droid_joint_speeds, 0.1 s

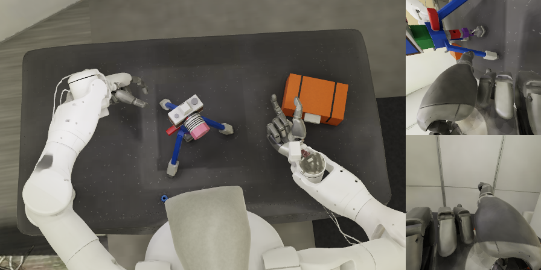R joints 24 -67 36 106 63 10 12, 493 -253 193, 80 14 59, -38 -63 67, 71, tips -56 -57 199, -55 -140 198, -23 -77 97, -4 -81 91, 15 -88 82. L joints 93 -36 -19 56 -39 39 -10, 549 160 146, -41 -58 -70, 81 11 -57, 59, tips -50 65 200, -50 136 199, -21 75 100, -1 76 94, 18 83 84. Camera 75 26 1538, 24 -2 -97, -10 -100 0

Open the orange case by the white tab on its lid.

[-0.15, -0.11, 0.06, 0.08, 0.48, 0.17, -0.19, 0.26, 0.000, 0.000, 0.000, 0.000, 0.000, 0.000, 0.000, 0.000, 0.000, 0.000, 0.000, 0.000, 0.000, 0.000, 0.000, 0.00, 0.00, 0.00, 0.00, 0.00, 0.00, 0.01, 0.41, 0.000, 0.000, 0.000, 0.000, 0.000, 0.000, 0.000, 0.000, 0.000, 0.000, 0.000, 0.000, 0.000, 0.000, 0.000]
